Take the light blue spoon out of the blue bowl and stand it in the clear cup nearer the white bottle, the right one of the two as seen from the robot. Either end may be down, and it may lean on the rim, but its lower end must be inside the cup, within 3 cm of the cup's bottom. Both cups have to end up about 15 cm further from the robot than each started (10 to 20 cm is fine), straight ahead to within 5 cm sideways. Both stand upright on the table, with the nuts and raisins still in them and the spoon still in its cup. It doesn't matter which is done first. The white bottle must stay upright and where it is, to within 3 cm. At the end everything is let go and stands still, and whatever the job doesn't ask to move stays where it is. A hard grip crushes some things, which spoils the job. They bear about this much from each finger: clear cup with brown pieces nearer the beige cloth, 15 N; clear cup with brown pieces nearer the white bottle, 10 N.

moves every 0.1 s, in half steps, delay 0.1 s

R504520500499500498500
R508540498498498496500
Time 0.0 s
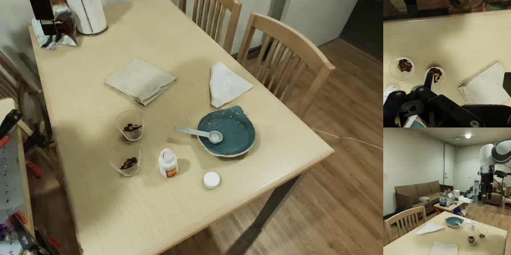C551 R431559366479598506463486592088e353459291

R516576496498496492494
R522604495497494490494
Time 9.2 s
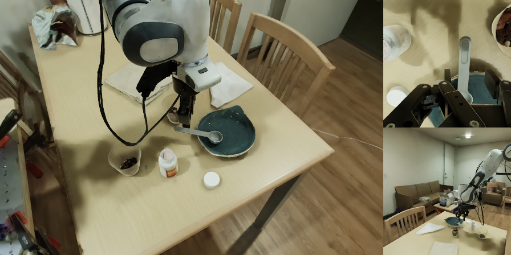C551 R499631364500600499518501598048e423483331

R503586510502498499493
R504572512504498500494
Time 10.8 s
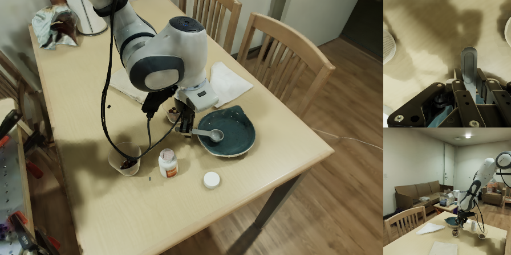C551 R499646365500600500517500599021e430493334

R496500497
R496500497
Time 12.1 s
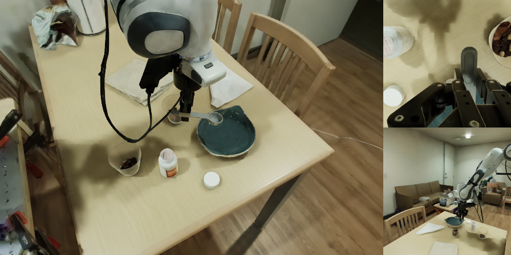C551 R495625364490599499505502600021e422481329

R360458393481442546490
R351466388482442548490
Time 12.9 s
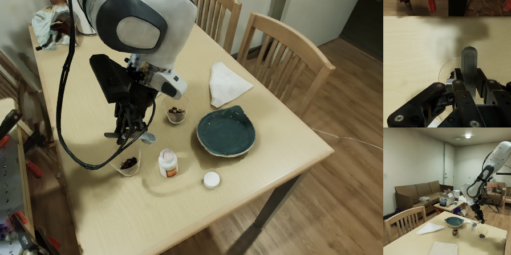C551 R454618337454583470448502585021e413472322

R433464431486468521490
R463468451490478512490
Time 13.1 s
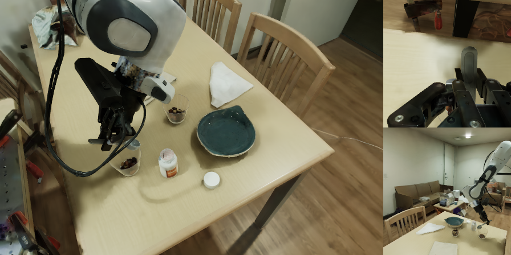C551 R447616332450579464440499580021e412471322

R484470465491486505490
R498472474491492500490
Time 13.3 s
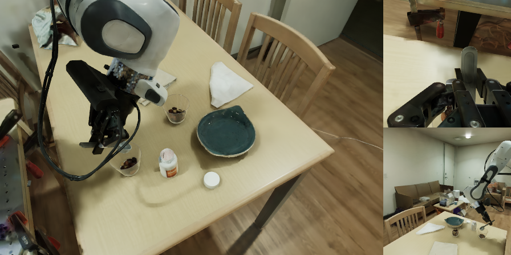C551 R443616330449577461437497577021e411470322

R502474478492494497490
R505474479492496497490
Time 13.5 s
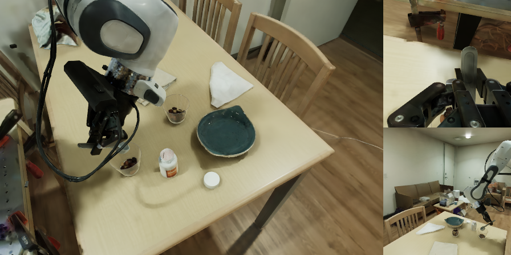C551 R443616330449576461436496577021e411470322

R505476479492496497490
R505478484492496497490
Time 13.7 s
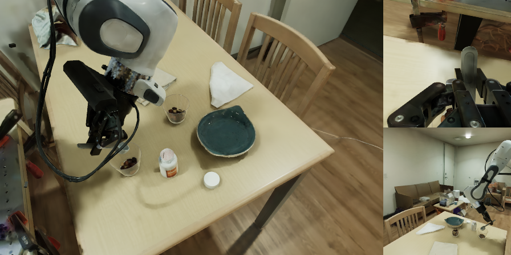C551 R443615329449576460435497576021e410470321

R503484489494498497490
R502492495
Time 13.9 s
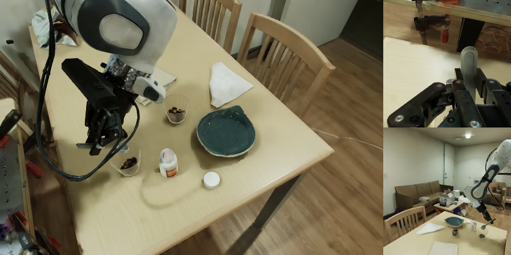C551 R443613328450576458434498575021e410469321

hold
hold
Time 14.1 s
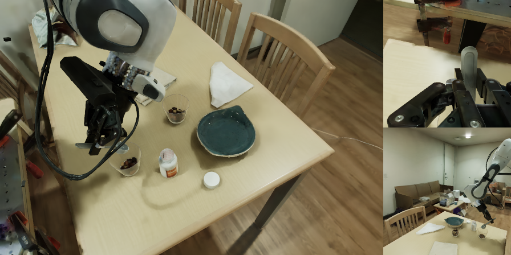C551 R444612327451576457434499575021e409468321

R498504501
R500504500
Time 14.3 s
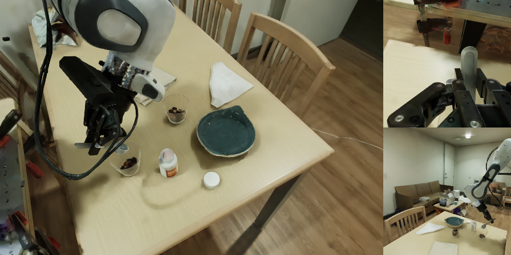C551 R443612327451576457434500575021e409468321

R501504502
R503504501
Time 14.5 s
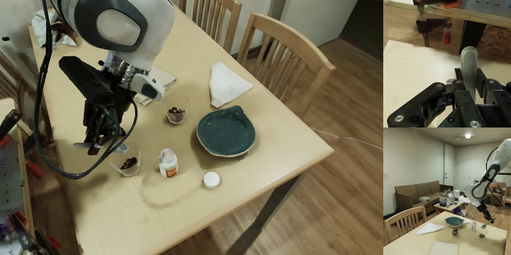C551 R443612327451576456434500575021e409468321

R503504501
R502504499
R502504499
R503504501
R503504501
R503504501
R503504501
R503504501
R503504501
R504502503
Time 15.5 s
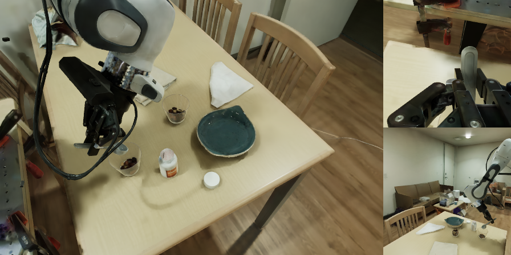C551 R443612327451575456434500575021e409469321

R504502503
R504502503
R504500503
R504518503
R504536503
R503560501
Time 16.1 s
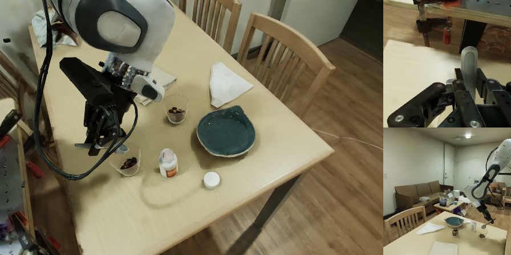C551 R443613327451576457434500575021e409469321

R502578499
R502576499
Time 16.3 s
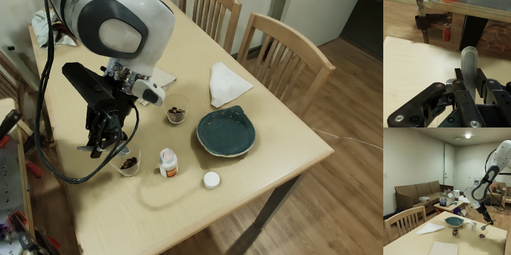C551 R443617327451576457434500575021e411470322

R502568499
R503554501
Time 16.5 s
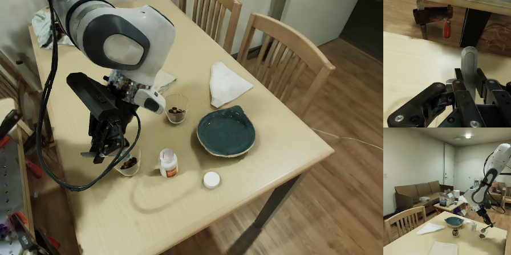C551 R443623327451576457434499575021e415473324

R503544501
R504528503497502499531
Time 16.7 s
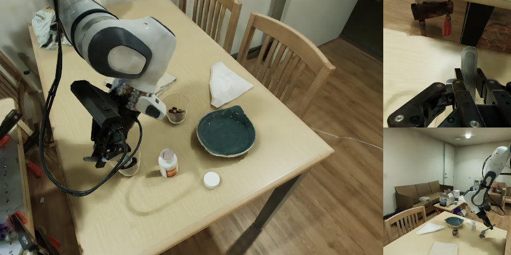C551 R443627327451576457434499575021e418476325

R503514501497502499531
R504504500499502498531
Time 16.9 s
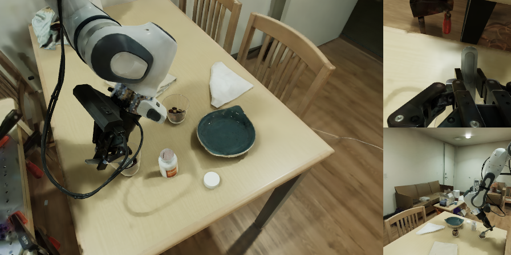C551 R443629327450575457434499575025e419477326

R503500501499502498523
R503498501499502498514
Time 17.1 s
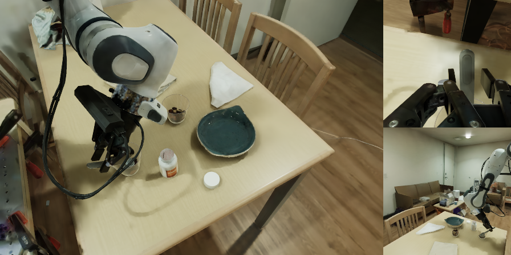C551 R443630327450575457434499575042e420478326

R500498500499500498505
hold
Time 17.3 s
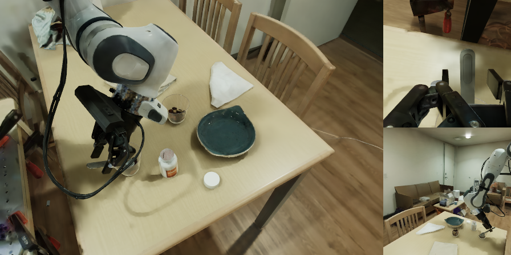C551 R444630327450575457434500575053e420478326

hold
hold
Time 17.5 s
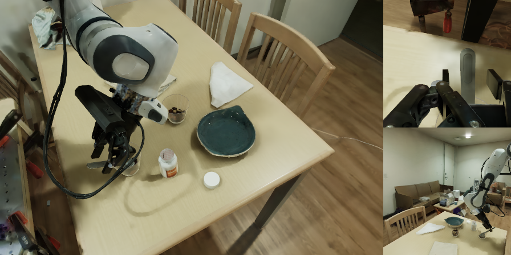C551 R444630327451575457434500575052e420478326

hold
hold
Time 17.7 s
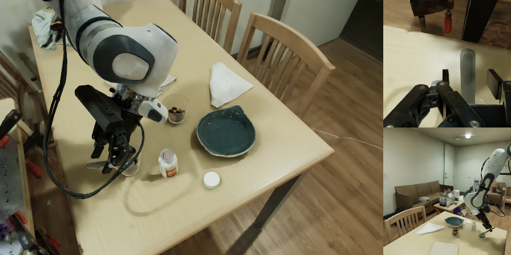C551 R444630327451575457434500575052e420478326

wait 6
R498504501506500495500
R498510501511500490500
R497518499518500479500
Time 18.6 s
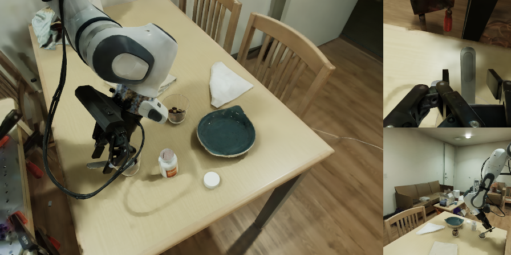C551 R444631328452577457434500575052e420478326

R496522497525502471500
R496526493533502464500
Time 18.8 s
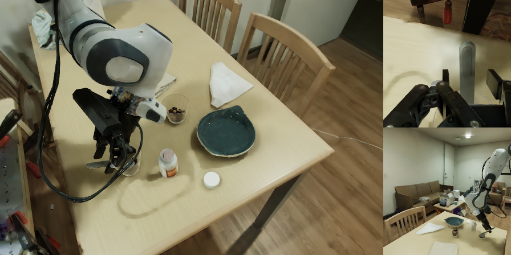C551 R445633329457581461433500575052e419477326

R494526489538502460500
R494522485538502460500
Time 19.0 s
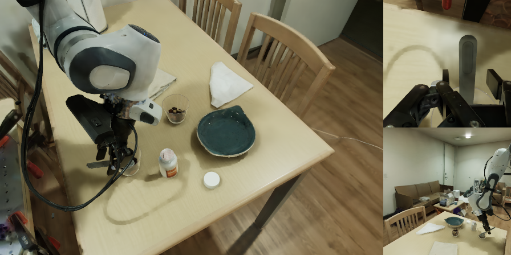C551 R445636330465588468434500575052e417475324

R493520486534500462500
R495512487527500470500
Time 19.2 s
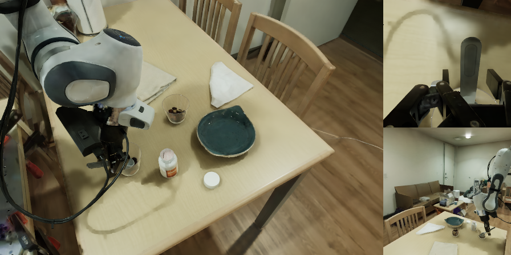C551 R445639330475594477435501576052e416473322

R499508489522498477500
R511502499513498486500
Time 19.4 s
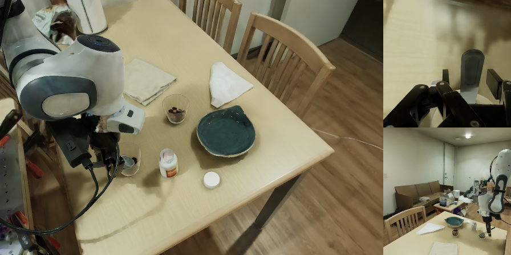C551 R444641330482597484435500576052e416473320

R523498506508498494500
R536498513
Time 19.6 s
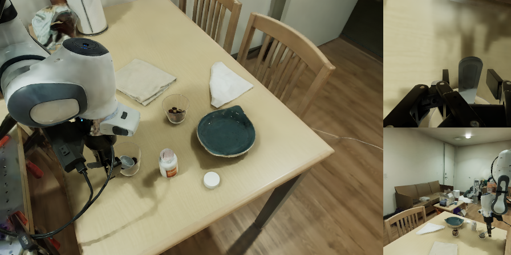C551 R444641330486598488435500576052e416473320

R545498522
R560500536
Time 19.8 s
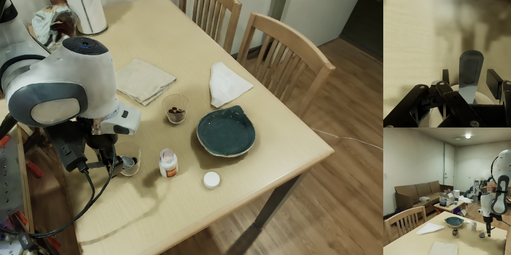C551 R446641331487599488435500576052e416473320

R567502546
R572508551
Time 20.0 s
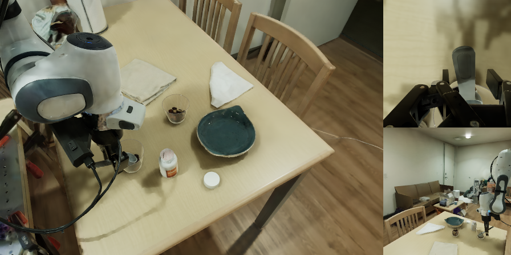C551 R450640334489599489434501575052e416473320

R573512554498502505500
R574516556499502507500
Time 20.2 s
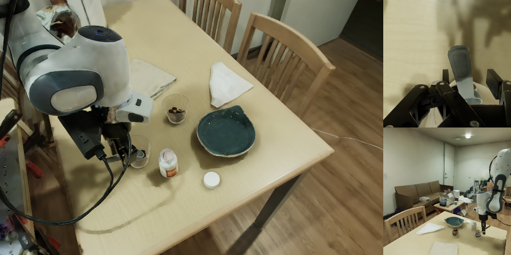C551 R455639338490599489433501574052e416473321

R573520557497504508500
R572520560497504508500
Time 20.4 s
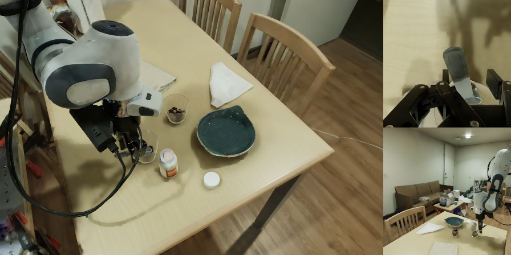C551 R460639342490599489433502574052e418475322

R573520561497504508500
R566520558499504507500
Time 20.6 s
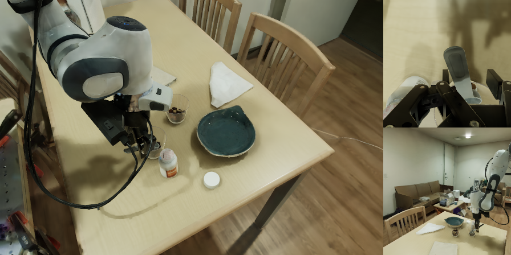C551 R465639346490599489433502574052e419476323

R558520555499504507500
R537520537499504507500
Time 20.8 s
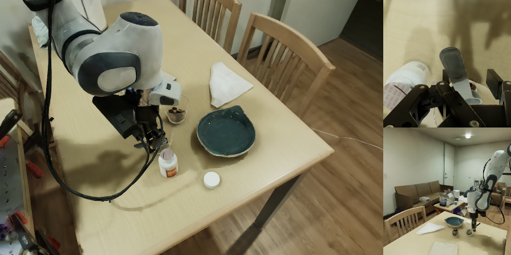C551 R470639350490599489433502574052e421478324

R521520523497504508500
R508518511497504508500
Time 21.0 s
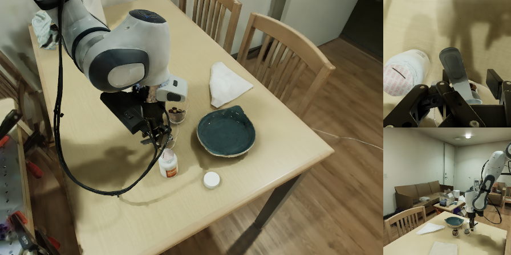C551 R473640353491599489433502574052e422480325

R504516507497506508500
R502512504499506507500
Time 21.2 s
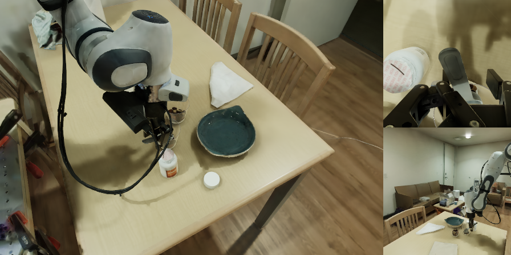C551 R473640353490599489433502574052e423481326

R502512504499504507500
R502510504499504507500
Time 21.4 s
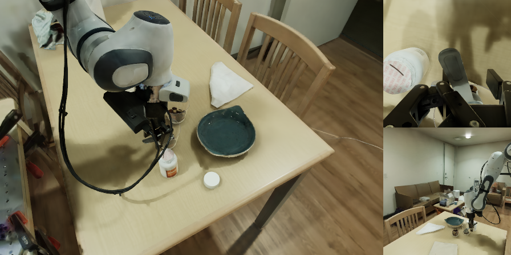C551 R473641353489599489434501575052e423481326

R502508504
R502506504
